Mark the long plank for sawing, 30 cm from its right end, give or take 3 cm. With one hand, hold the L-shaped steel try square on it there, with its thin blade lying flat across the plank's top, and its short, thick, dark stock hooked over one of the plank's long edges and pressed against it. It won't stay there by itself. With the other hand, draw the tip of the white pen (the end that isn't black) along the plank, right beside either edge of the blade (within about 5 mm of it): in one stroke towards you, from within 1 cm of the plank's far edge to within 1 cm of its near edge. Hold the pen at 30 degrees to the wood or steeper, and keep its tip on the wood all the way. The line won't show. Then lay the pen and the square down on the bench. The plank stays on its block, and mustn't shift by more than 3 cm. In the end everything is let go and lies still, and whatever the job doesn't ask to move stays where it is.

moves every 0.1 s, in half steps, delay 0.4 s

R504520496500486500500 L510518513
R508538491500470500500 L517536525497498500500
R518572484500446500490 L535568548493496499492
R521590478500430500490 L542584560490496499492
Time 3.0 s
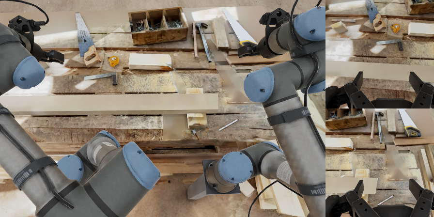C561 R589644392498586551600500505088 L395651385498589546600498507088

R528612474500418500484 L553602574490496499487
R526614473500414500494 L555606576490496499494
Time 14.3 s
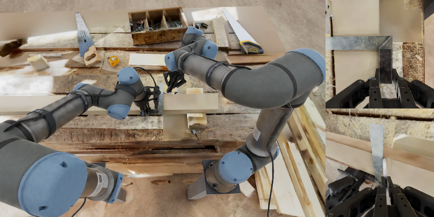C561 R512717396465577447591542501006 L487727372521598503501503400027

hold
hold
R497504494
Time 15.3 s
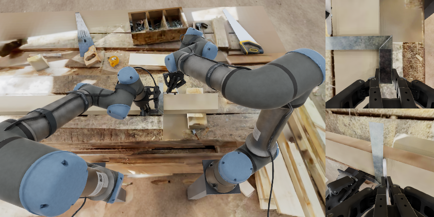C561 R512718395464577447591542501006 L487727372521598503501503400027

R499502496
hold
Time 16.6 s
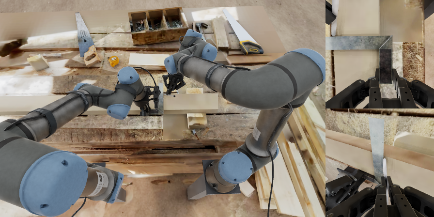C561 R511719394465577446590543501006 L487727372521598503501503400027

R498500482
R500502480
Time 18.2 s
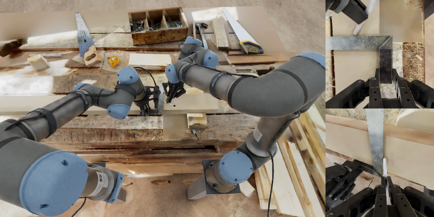C561 R511720381466575443591542501006 L487727372521598503501503400027

R500498480
R500498480
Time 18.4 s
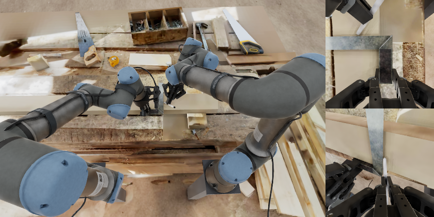C561 R511720380466574443591542501006 L487727372521598503501503400027

R500500480
R500500480
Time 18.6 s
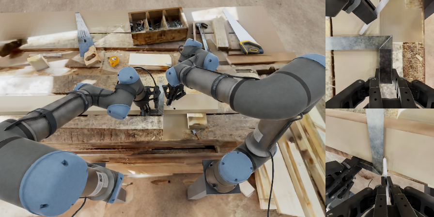C561 R511720378466574442590543501006 L487727372521598503501503400027

R501500482
R500500483497498500494
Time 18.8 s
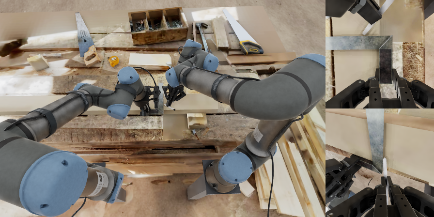C561 R511720376466574441591542501006 L487727372521598503501503400027

R498500484
R498500484
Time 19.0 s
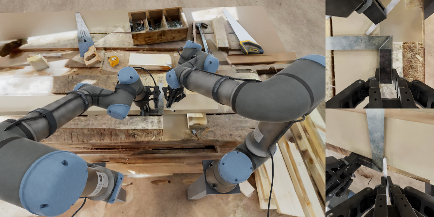C561 R511720375466574441591542501006 L487727372521598503501503400027

R498500487
R500500489497498500494
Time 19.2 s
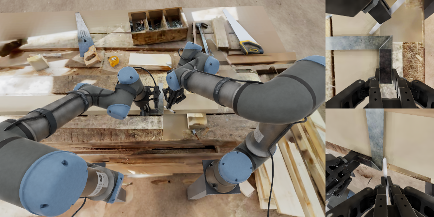C561 R511720373466574441591542501006 L487727372521598503501503400027

R500500492
R500500494
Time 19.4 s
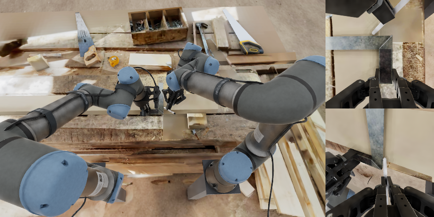C561 R511720372467573440591542501006 L487727372521598503501503400027

hold
hold
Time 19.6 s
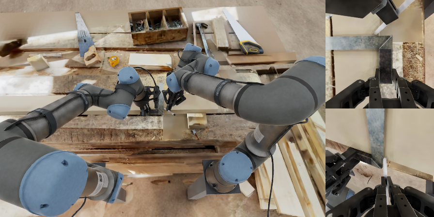C561 R511720371467573440591542501006 L487727372521598503501503400027

hold
hold
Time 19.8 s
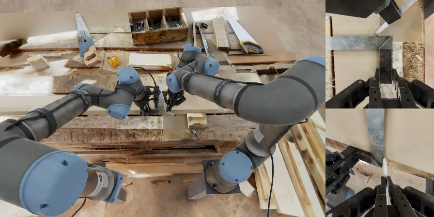C561 R511720370467572439591542501006 L487727372521598503501503400027

R510484498
R521466498
R534450528508502497494 L500480500
R539446555518504493494 L499460499
R535466598535508484494 L490444519500482500490
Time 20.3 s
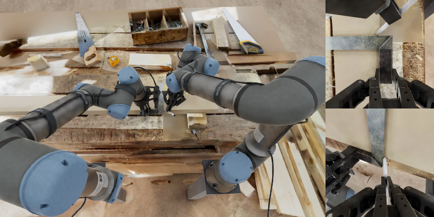C561 R511720370467572439591542501006 L487727372521598503501503400027

R529486620544510478494 L478444540500464500490
R523500640551512477494 L466464573499440501490
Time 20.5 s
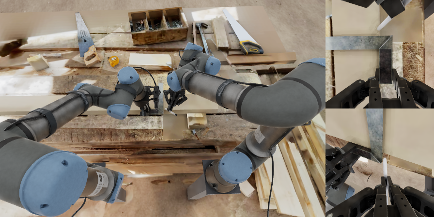C561 R514716370467572439591542502006 L487727372521598503501503400027

R525500641551512477494 L457482587499428501490
R525500641551512477494 L453500600496420501490
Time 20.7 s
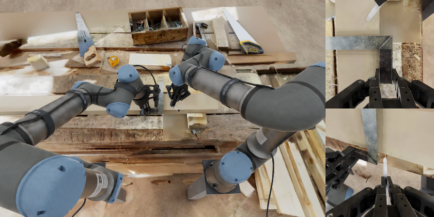C561 R517712375469577445592539503006 L487723372521598503502503400027

R525500641551512477494 L451500600497420500490
R522504638549512478494 L452500601497420500490
